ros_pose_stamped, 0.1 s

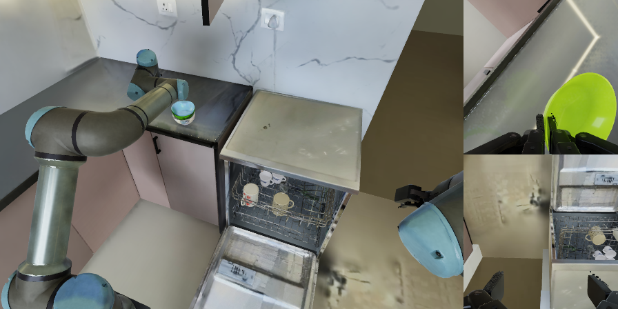R 374 -367 -275, 50 -3 -87, 1 100 -3, 88. L 828 643 -518, 34 28 -90, 69 57 44, 6. Camera -83 -106 199, 68 26 -69, 36 -93 0
right_pose: {position: {x: 0.3738, y: -0.3673, z: -0.2747}, orientation: {x: 0.001, y: 0.966, z: -0.017, w: 0.257}}
right_gripper: {position: 0.0876}
left_pose: {position: {x: 0.8284, y: 0.6430, z: -0.5179}, orientation: {x: 0.415, y: 0.881, z: 0.205, w: 0.095}}
left_gripper: {position: 0.0060}

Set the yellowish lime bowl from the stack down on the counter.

left_pose: {position: {x: 0.8261, y: 0.6664, z: -0.5348}, orientation: {x: 0.403, y: 0.887, z: 0.206, w: 0.092}}
left_gripper: {position: 0.0000}
